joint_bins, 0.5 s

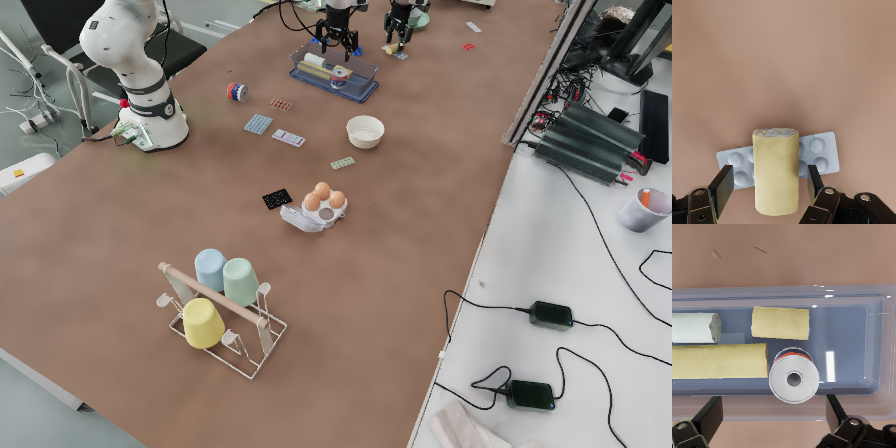R joints 19 27 39 -112 -22 131 -17, 337 -24 116, -1 0 -100, 100 -3 -1, 87. L joints -17 17 -9 -139 4 155 -92, 436 307 29, -1 -2 -100, 89 -45 0, 65. Camera 884 -1138 848, -24 54 -81, 89 46 4

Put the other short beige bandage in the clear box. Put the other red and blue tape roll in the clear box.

109 84 148 73 159 151 108 254 128 128 128 128 128 128 128 189
